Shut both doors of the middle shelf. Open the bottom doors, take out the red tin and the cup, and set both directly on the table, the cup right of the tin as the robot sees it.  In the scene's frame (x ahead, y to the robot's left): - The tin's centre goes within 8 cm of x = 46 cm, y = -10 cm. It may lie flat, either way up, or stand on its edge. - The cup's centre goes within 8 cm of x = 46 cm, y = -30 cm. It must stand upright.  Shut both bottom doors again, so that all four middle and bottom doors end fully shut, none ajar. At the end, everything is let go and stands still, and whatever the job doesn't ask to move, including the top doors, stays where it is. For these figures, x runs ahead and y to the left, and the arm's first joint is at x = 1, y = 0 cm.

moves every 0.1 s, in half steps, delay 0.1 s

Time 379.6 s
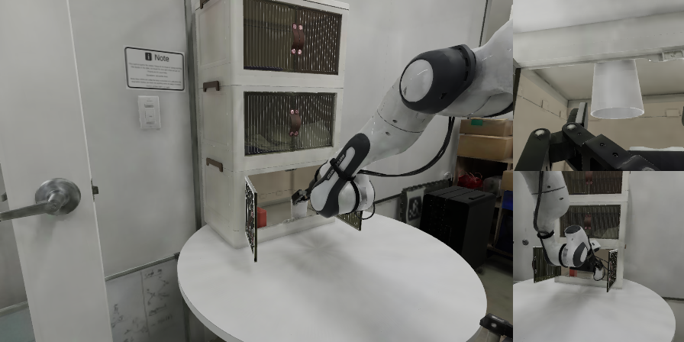C514 R544596510473564571406499465087e591497383

R483534563506506503500
R489530557504506501500
R490524553504506501500
R488520546504504501500
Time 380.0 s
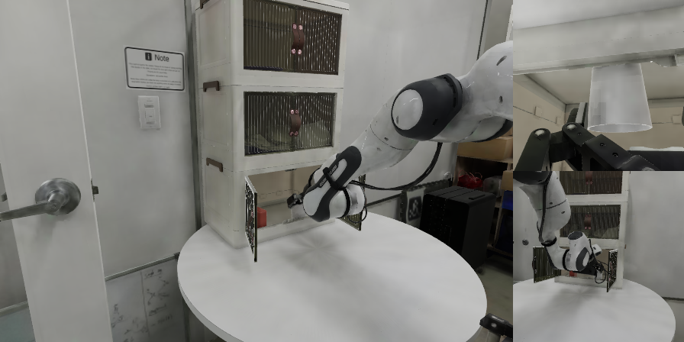C514 R541602517473564572406500465087e589508384

R486514539503504503500
R489512530
R492508527
R496504526
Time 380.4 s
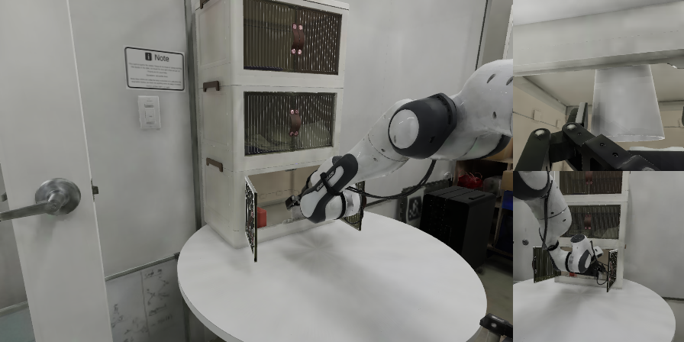C514 R541604521474564572406500466087e589516385

R498504526
R500502524
R500502518
R501500514
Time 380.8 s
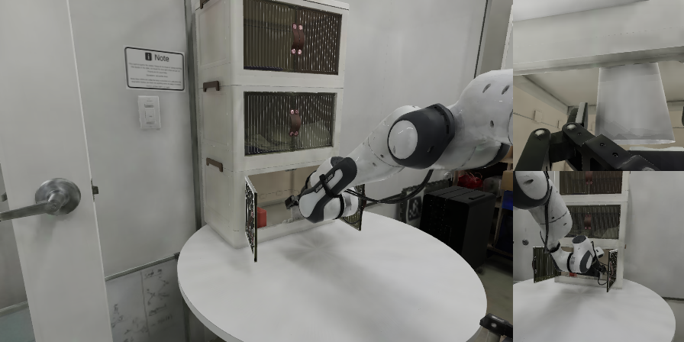C514 R541605524474564573406500467087e589520384

R500500508
R497500506
R496500504
R496500504
